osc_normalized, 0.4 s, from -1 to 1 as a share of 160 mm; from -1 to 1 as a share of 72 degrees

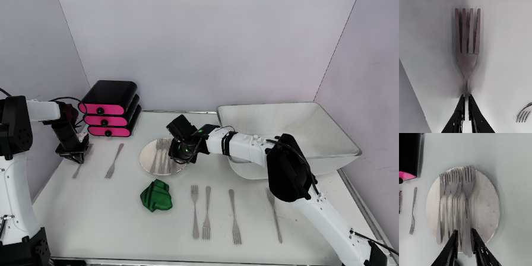R 401 95 59, 47 38 -80, 4 -91 -41, 20. L 398 485 14, 0 -1 -100, 8 -100 1, 5. Camera -166 4 677, 75 1 -66, 3 -100 2

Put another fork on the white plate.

[-0.504, -0.462, 0.161, -0.152, -0.038, -0.050, 0.07, -0.084, -0.380, 0.362, -0.018, -0.022, 0.005, 1.00]
